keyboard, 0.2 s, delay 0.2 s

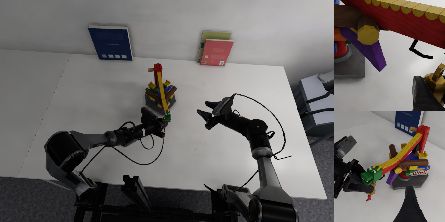R 162 671 413, -68 37 64, 67 -4 74, 46. L 3 823 425, 70 46 54, 68 -22 -70, 23. Camera 948, 2 86 51, 100 -2 0

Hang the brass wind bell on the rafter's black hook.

L> f1 w5 x23
